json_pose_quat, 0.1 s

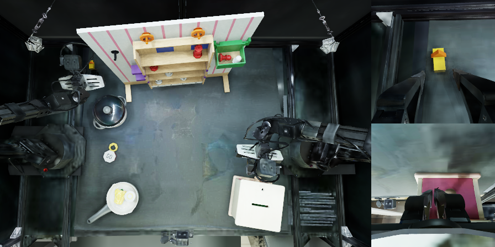R -71 -243 67, -75 13 -65, -16 -99 -1, 0. L 314 362 19, 75 5 -66, 5 -100 -1, 36. Camera 15 -2 855, 11 -1 -99, 0 -100 1
{"right": {"position": [-0.071, -0.243, 0.067], "rotation": [0.036, -0.905, 0.071, 0.418], "gripper": 0.000}, "left": {"position": [0.314, 0.362, 0.019], "rotation": [0.017, -0.911, -0.021, -0.411], "gripper": 0.036}}

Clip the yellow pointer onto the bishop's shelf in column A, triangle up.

{"right": {"rotation": [0.036, -0.905, 0.070, 0.418]}, "left": {"position": [0.322, 0.361, 0.016], "rotation": [0.015, -0.910, -0.026, -0.414]}}
